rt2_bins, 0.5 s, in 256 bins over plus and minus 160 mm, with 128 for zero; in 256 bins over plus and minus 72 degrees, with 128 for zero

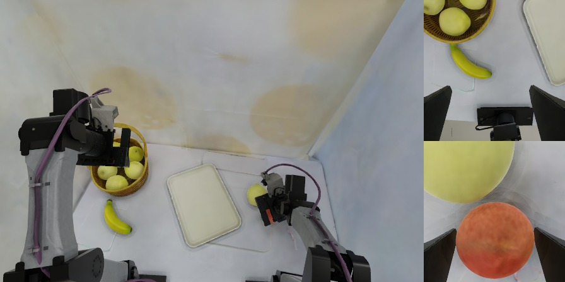R 258 -235 29, 46 20 -87, 41 -91 1, 85. L 272 273 319, 49 0 -87, -1 -100 0, 87. Camera -60 -34 850, 62 4 -78, 5 -100 -1

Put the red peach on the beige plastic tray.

0 128 128 128 128 127 128 168 128 128 128 128 128 128 0
